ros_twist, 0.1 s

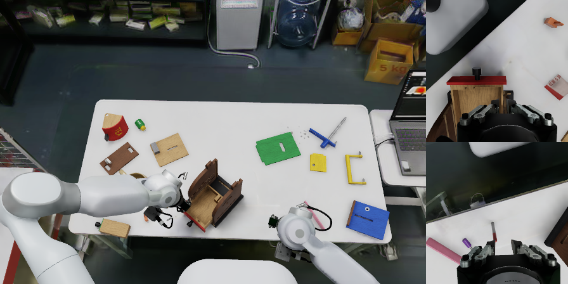R 376 -202 119, 33 1 -95, 26 96 10, 28. L 447 119 80, 19 -17 -97, 65 76 -1, 13. Camera 48 -13 1338, 46 3 -89, 3 -100 -2

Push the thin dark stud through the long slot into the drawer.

right_twist: {linear: {x: -0.004, y: -0.010, z: -0.001}, angular: {x: -0.14, y: 0.23, z: -0.05}}
right_gripper: {position: 0.029}
left_twist: {linear: {x: 0.000, y: 0.000, z: 0.000}, angular: {x: 0.00, y: 0.00, z: 0.00}}
left_gripper: {position: 0.013}
